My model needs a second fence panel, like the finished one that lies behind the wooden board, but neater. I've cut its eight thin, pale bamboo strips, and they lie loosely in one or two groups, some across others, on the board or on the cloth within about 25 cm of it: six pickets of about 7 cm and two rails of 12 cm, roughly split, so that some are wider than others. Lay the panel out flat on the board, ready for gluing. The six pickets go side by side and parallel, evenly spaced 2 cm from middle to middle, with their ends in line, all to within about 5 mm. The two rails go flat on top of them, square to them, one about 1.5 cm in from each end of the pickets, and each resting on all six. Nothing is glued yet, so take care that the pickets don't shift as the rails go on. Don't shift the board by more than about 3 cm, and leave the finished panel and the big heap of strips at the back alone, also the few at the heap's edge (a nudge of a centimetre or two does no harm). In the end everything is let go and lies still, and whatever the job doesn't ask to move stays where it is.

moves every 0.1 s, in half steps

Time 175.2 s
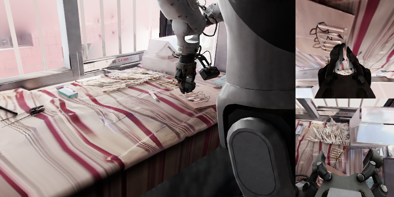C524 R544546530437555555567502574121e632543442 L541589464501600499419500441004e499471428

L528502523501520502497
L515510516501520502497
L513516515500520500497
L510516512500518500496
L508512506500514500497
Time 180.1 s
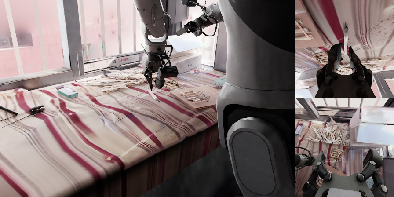C524 R544546530437555555567502574121e632543442 L511591478500600500406500467017e493474424

hold
hold
L497514503498504501500
L495530506498506501500
L499534502
L501528498
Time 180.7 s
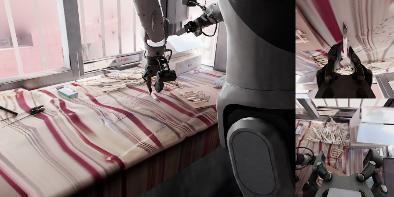C524 R544546530437555555567502574121e632543442 L510596478500600499405500469017e495478425

L502520499
L500516500
L502512499e496518493
L502508499e494516494
L504506501
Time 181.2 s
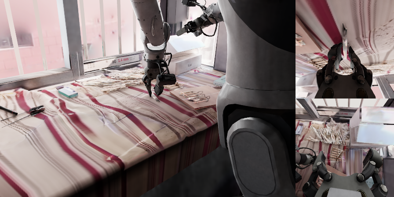C524 R544546530437555555567502574121e632543442 L510599479500600499405500469017e495481424

L502506499
L501506498500500500482
L503506497500500500482
L501506496500500500492
L499504496
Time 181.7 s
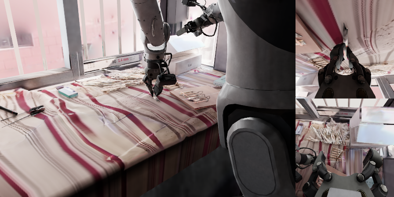C524 R544546530437555555567502574121e632543442 L511599479500600500405500469004e495481424

L499504496
L499504496
L499496496
L499486496
L499468498
L499454502
L499470504
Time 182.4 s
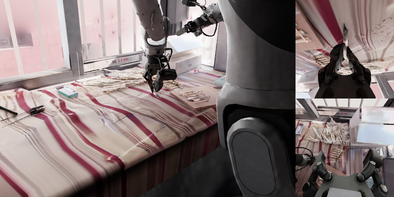C524 R544546530437555555567502574121e632543442 L510594478500600499405500469004e493477424

L499488502
hold
hold
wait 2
L527486498500498500497
L553472496500494500497
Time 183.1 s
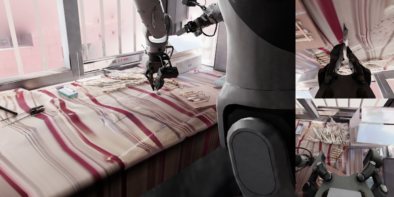C524 R544546530437555555567502574121e632543442 L513591478500600499406499467004e493476424

L549478497
L553490496502500499497
L563498493501496502497
L583500491
L559502494
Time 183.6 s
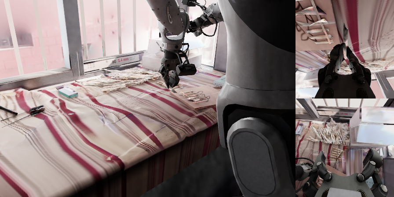C524 R544546530437555555567502574121e632543442 L526589477499600500407499464004e496475426

L555502494499498498497
L563502493
L582502489499498498497
L558502493
L556500493499498498497
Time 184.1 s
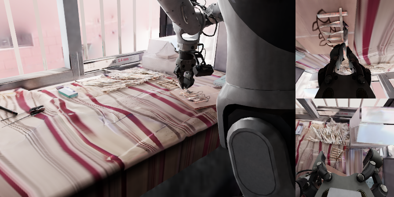C524 R544546530437555555567502574121e632543442 L541589475499600499408499461004e501478428

L556500493500496500497
L565502493501498498497
L536502495
L526510496499498498497
L524514497499496498497
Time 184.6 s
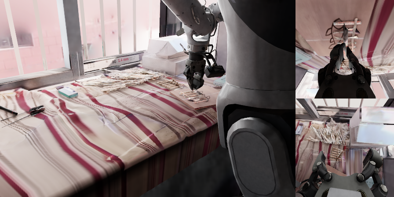C524 R544546530437555555567502574121e632543442 L551590474500600500409500459004e505482429

L530516495e525508507
L524514497500498500497e525502507
L510510499
L504510499
L502514499
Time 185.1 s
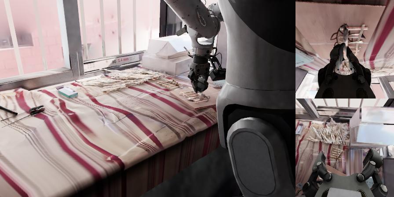C524 R544546530437555555567502574121e632543442 L554593474500600500410500457004e509483429

L502516499
L501512498
L503510497
L504510499
L502508499
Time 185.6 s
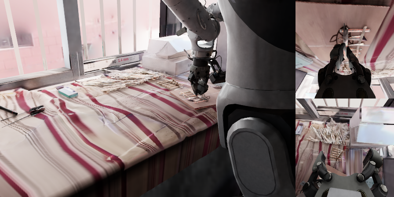C524 R544546530437555555567502574121e632543442 L554595473500600500410500457004e510485429

L502504499
hold
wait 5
L500500500500500500514
L500500500500500500507
hold
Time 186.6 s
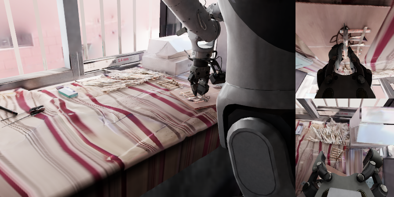C524 R544546530437555555567502574121e632543442 L555596473500600500410500457012e510485429

hold
hold
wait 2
L500488500
L500476500
L499452502500498500507
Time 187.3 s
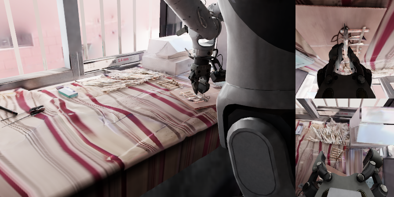C524 R544546530437555555567502574121e632543442 L555592473500600499409499458012e509482429

L497436503500498500507
L475418514502500499505
L453408523e470410499
L455430524e483422499
L469456516
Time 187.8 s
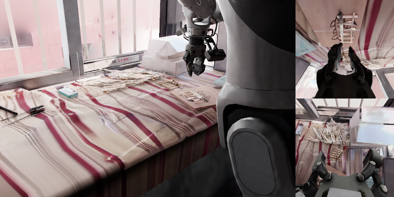C524 R544546530437555555567502574121e632543442 L549575476500600500409500458017e504468430

L486482502
L494494502
hold
hold
hold
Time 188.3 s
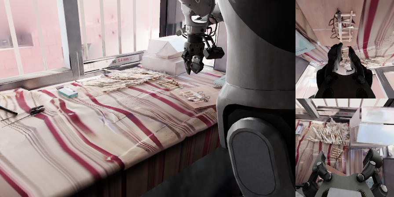C524 R544546530437555555567502574121e632543442 L548574476499600500409500458017e503466429

hold
hold
hold
hold
hold
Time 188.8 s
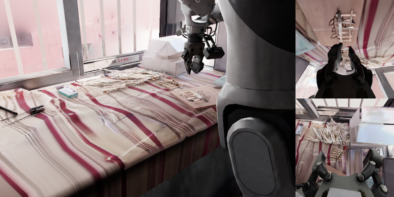C524 R544546530437555555567502574121e632543442 L548574476500600500409500457017e503466429

hold
hold
hold
hold
hold
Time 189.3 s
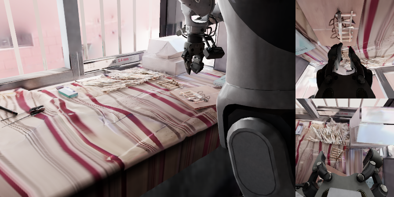C524 R544546530437555555567502574121e632543442 L548574476500600500410500457017e503466429

done
